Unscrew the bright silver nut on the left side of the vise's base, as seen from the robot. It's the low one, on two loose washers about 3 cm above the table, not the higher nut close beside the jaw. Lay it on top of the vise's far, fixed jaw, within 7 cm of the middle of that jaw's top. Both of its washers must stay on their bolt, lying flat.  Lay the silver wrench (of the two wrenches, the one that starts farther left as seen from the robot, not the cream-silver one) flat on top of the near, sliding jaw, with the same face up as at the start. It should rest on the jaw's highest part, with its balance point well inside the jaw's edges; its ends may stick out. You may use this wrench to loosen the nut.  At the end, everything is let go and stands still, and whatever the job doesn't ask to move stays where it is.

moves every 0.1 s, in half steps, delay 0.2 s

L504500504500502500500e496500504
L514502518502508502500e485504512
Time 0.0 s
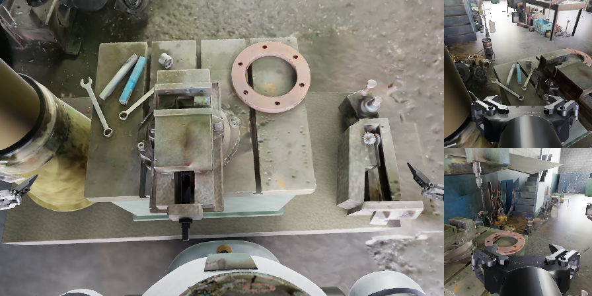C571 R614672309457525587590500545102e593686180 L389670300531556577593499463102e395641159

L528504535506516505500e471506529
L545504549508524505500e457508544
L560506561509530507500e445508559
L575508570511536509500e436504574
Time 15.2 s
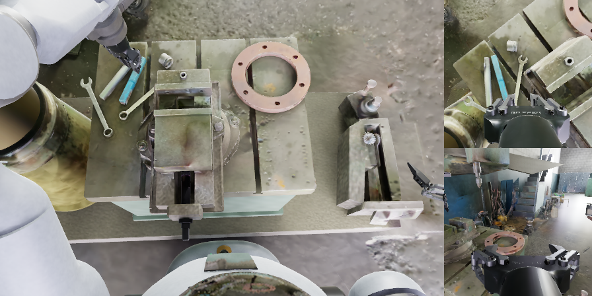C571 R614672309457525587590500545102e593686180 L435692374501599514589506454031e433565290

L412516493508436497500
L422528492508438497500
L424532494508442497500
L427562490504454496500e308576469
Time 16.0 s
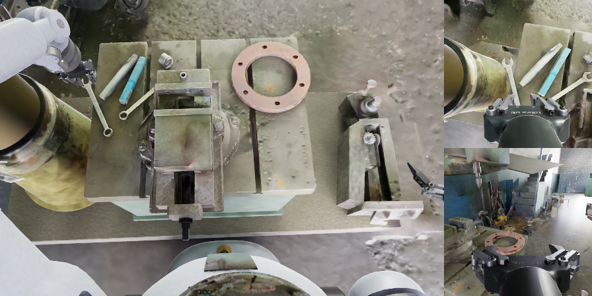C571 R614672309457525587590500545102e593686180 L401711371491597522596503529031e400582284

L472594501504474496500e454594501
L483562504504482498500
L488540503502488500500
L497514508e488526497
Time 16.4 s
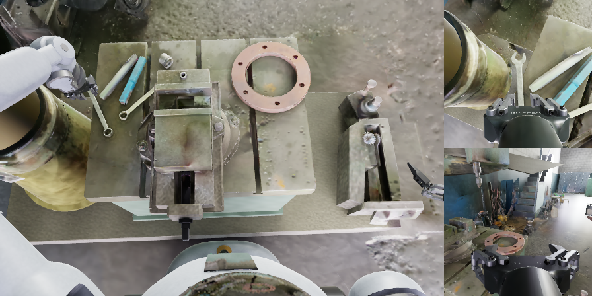C571 R614672309457525587590500545102e593686180 L396730370488597522589501545031e390598284

L500504504e487518495
L502498504
L502498504
hold
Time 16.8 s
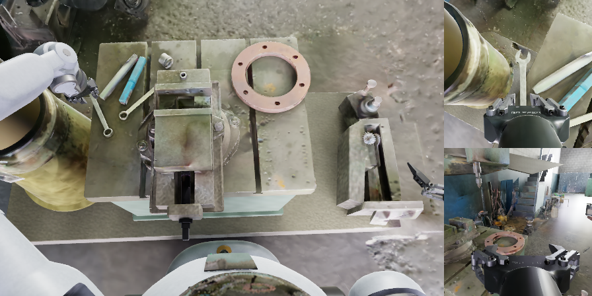C571 R614672309457525587590500545102e593686180 L395732371488597522588500547031e388602284

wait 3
L500512498
L503522494500502500500
L505534492e485538494
L507538495e481546492
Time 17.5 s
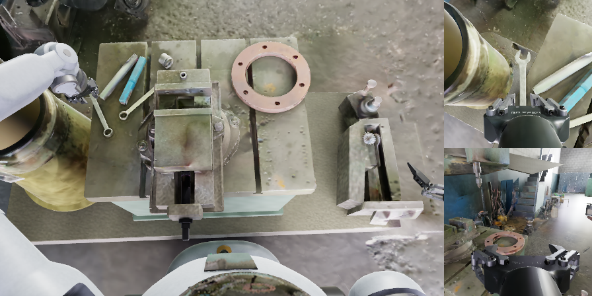C571 R614672309457525587590500545102e593686180 L395733371488597522588500547031e388603284

L502534496
L502520502
L500508504
L504502502e493512493
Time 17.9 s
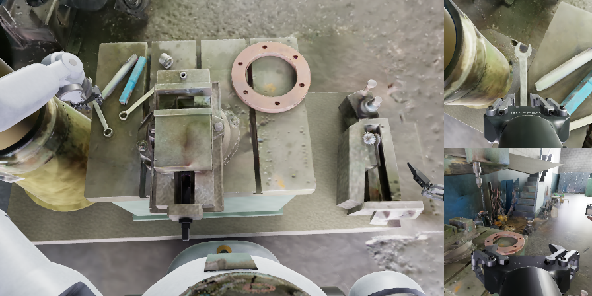C571 R614672309457525587590500545102e593686180 L396740369488597522588501547031e386609284

L502500502e491512493
L502500500
hold
hold
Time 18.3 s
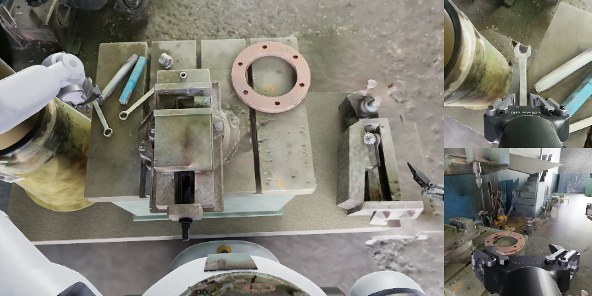C571 R614672309457525587590500545102e593686180 L396740370488597523588500547031e385611283

hold
L500500500500500500468
L500500500500500500468
L500500500500500500479
L500500500500500500486
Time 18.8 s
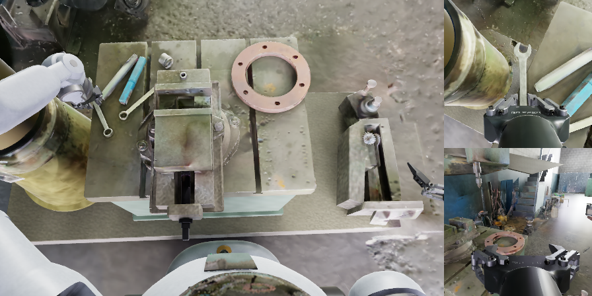C571 R614672309457525587590500545102e593686180 L396740370488597522588500547014e385611283

L500500500500500500486
L500500500500500500486
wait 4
L507494495
L513488487
L521472488
L525464489e477502473
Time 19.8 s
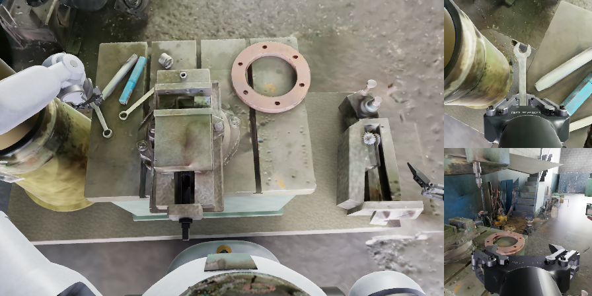C571 R614672309457525587590500545102e593686180 L397740369488597522588501547015e384611282

L531434493502504498490e473496467
L537414494500506496490
L532390501502516498490
L520382502502526500490
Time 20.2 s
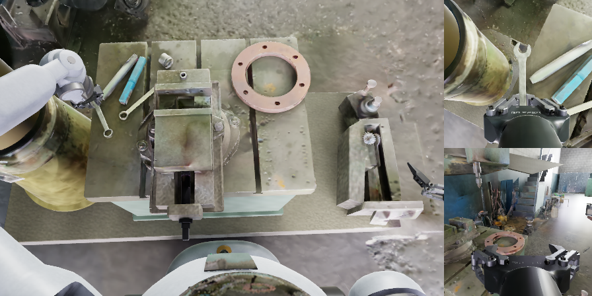C571 R614672309457525587590500545102e593686180 L401728366488597522589500545015e380608277

L512380497502528500490
L514380499502528498490
L537390490502532498490
L557402478502536500490
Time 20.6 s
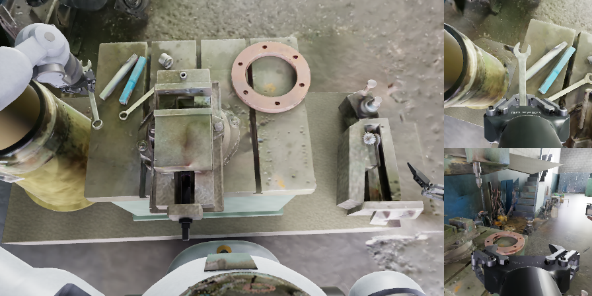C571 R614672309457525587590500545102e593686180 L405704366493597524596500527015e381595270

L577434456500540504490e603326497
L580464448499536506490e562406486
L601500440496534502490
L612502446498534500490
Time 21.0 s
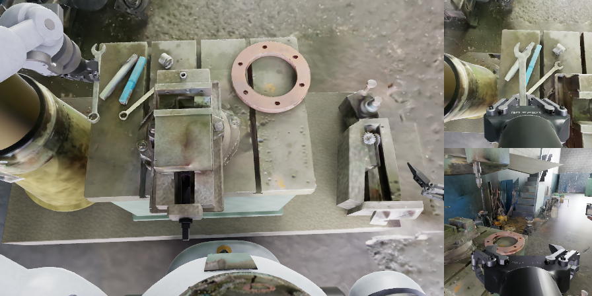C571 R614672309457525587590500545102e593686180 L420690360499597526600500502015e392571268

L616502450500534500490e548458507
L616504450500534498490e563450511
L608504447498534500490
L604508447498532502490
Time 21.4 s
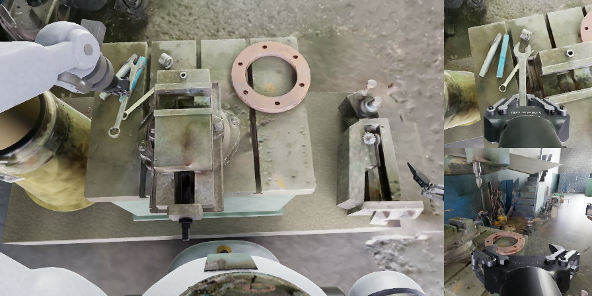C571 R614672309457525587590500545102e593686180 L440690352505597526598500481015e399565268

L612504450500532500490e565466515
L612506446500534500490e577462514
L596516452500530500490
L587526457498526500490
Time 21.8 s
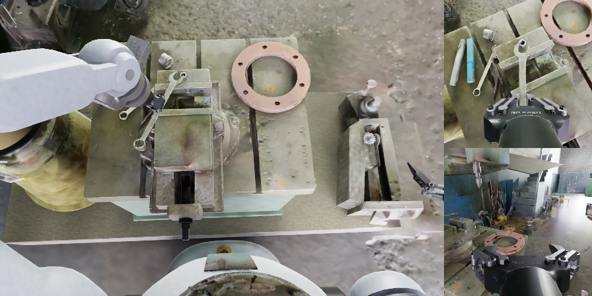C571 R614672309457525587590500545102e593686180 L465691341511597523590500456015e411558272

L549538473498514500490e545500529
L519542490e533504526
L494534497
L496524496
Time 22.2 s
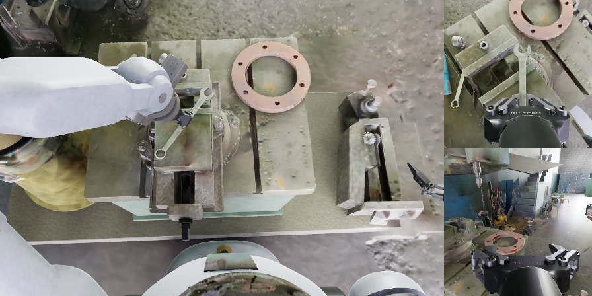C571 R614672309457525587590500545102e593686180 L476697336514597522584500446015e420557276

L500512500500500500518
L498506500500500500518
L498502500500500500515
L498502500500500500505
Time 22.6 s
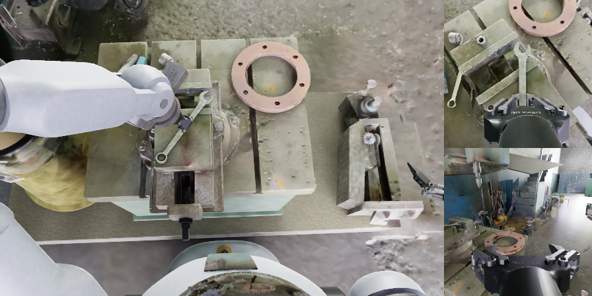C571 R614672309457525587590500545102e593686180 L476700336514597521584500446027e421558279

hold
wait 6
L500488500500500500508
L500476500500500500508
L490450497500504500540
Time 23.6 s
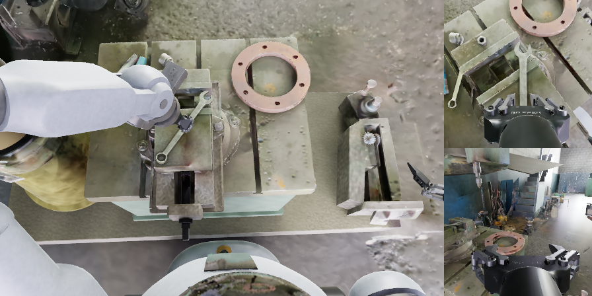C571 R614672309457525587590500545102e593686180 L475700336514597521584500446033e420557277

L481432492500506498540
L450436483506522497531e452468418
L421450469509538493512e430478404
L414464461505536492500
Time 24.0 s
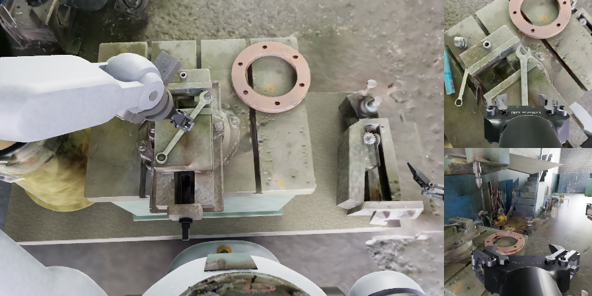C571 R614672309457525587590500545102e593686180 L471689334517596522579500438076e414554268

L423468466505530494500
L450478479504520496500e488484446
L469486487502512496500e522474468
L483494494502506500500
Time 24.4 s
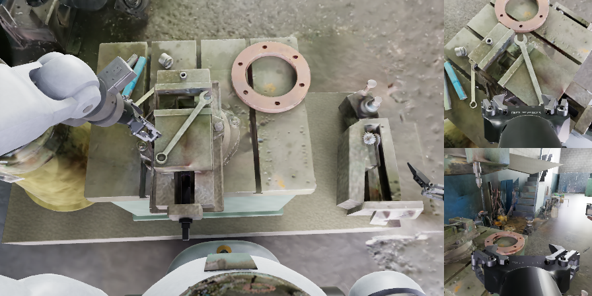C571 R614672309457525587590500545102e593686180 L456683328527594521563499422079e403553253

L492498499
hold
hold
hold
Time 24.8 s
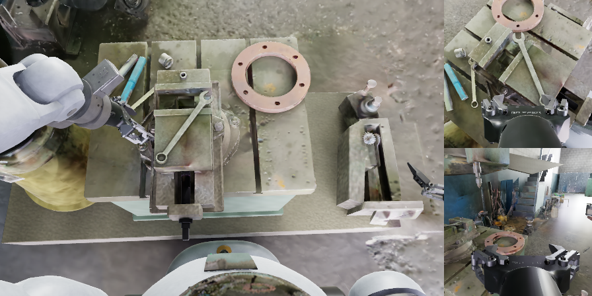C571 R614672309457525587590500545102e593686180 L454682327527594520561500421079e404550250

hold
hold
hold
hold
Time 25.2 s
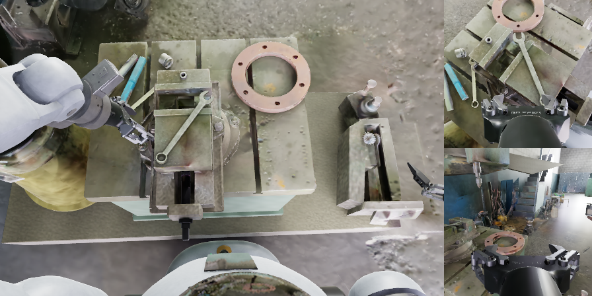C571 R614672309457525587590500545102e593686180 L454682327527594521561500421079e404550250

hold
hold
hold
hold
